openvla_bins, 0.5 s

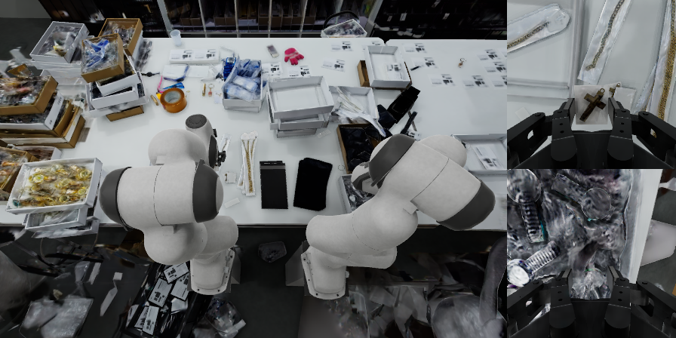R 516 137 1120, 5 58 81, 13 80 -58, 42. L -179 -21 1130, 2 41 91, 99 -16 5, 41. Camera 1113, -1 -45 -89

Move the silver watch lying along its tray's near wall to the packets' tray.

128 129 128 128 128 128 116 43 97 147 129 163 197 2
